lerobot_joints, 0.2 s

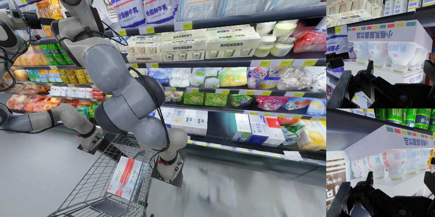R joints 19 -19 28 -97 10 151 8, 386 145 312, 63 70 -34, -70 70 15, 88. L joints -24 -57 13 -120 -17 129 20, 370 303 308, 76 -54 -35, 53 84 -14, 88. Camera -230 -561 442, 55 34 -76, 33 -93 -18
{"right_j1.pos": 18.8, "right_j2.pos": -18.7, "right_j3.pos": 28.3, "right_j4.pos": -97.0, "right_j5.pos": 10.1, "right_j6.pos": 151.5, "right_j7.pos": 7.7, "right_grip.pos": 100, "left_j1.pos": -24.1, "left_j2.pos": -56.5, "left_j3.pos": 13.5, "left_j4.pos": -120.2, "left_j5.pos": -17.1, "left_j6.pos": 129.2, "left_j7.pos": 20.2, "left_grip.pos": 100}

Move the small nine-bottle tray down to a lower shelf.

{"right_j1.pos": 21.1, "right_j2.pos": -19.8, "right_j3.pos": 25.5, "right_j4.pos": -98.6, "right_j5.pos": 13.0, "right_j6.pos": 158.0, "right_j7.pos": 2.2, "right_grip.pos": 100, "left_j1.pos": -24.6, "left_j2.pos": -56.4, "left_j3.pos": 11.7, "left_j4.pos": -120.2, "left_j5.pos": -18.0, "left_j6.pos": 136.6, "left_j7.pos": 19.9, "left_grip.pos": 100}
